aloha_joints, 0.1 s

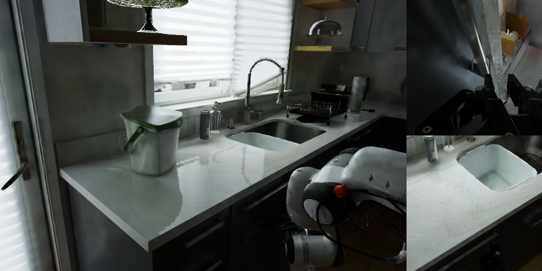R joints 5 82 -22 -89 -131 79 -31, 659 -327 -96, 63 -56 54, -77 -34 54, 24. Camera 52 612 470, 76 -58 -29, -60 -80 2
[0.083, 1.432, -0.384, -1.559, -2.286, 1.373, -0.533, 0.27]

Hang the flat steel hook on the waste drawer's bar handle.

[0.082, 1.432, -0.383, -1.557, -2.285, 1.372, -0.534, 0.00]
